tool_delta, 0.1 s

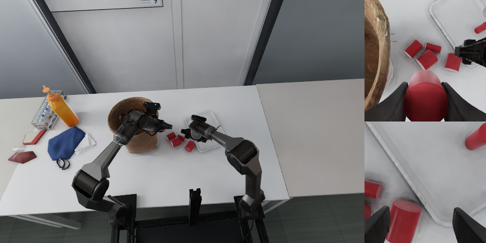R 55 968 545, 3 96 26, 96 4 -26, 66. L -124 790 507, 25 88 41, 95 -15 -26, 35. Camera 1057, -2 83 56, 100 3 0

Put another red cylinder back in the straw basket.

R491497504496498504501 L522474471498508492465
